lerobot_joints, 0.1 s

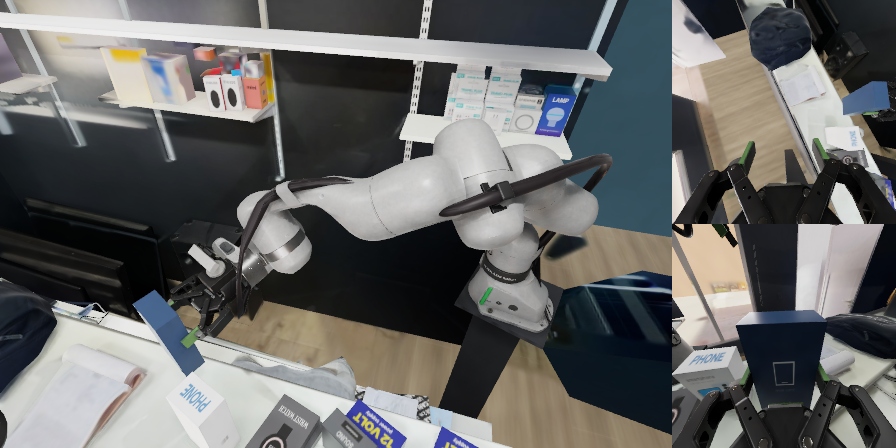R joints 88 51 -50 -100 143 116 -124, 471 210 188, 10 97 -20, 100 -10 0, 89. L joints 5 -63 7 -159 0 127 11, 354 533 394, 51 -2 -86, 1 -100 2, 91. Camera -55 363 814, 47 -62 -63, -80 -60 0
{"right_j1.pos": 88.4, "right_j2.pos": 51.3, "right_j3.pos": -49.5, "right_j4.pos": -99.7, "right_j5.pos": 143.2, "right_j6.pos": 115.8, "right_j7.pos": -124.1, "right_grip.pos": 98, "left_j1.pos": 5.1, "left_j2.pos": -63.1, "left_j3.pos": 6.7, "left_j4.pos": -159.3, "left_j5.pos": 0.4, "left_j6.pos": 126.9, "left_j7.pos": 10.7, "left_grip.pos": 100}

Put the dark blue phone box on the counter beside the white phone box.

{"right_j1.pos": 86.0, "right_j2.pos": 55.4, "right_j3.pos": -46.7, "right_j4.pos": -95.5, "right_j5.pos": 145.9, "right_j6.pos": 113.5, "right_j7.pos": -125.3, "right_grip.pos": 54, "left_j1.pos": 5.1, "left_j2.pos": -63.1, "left_j3.pos": 6.7, "left_j4.pos": -159.3, "left_j5.pos": 0.4, "left_j6.pos": 126.9, "left_j7.pos": 10.7, "left_grip.pos": 100}
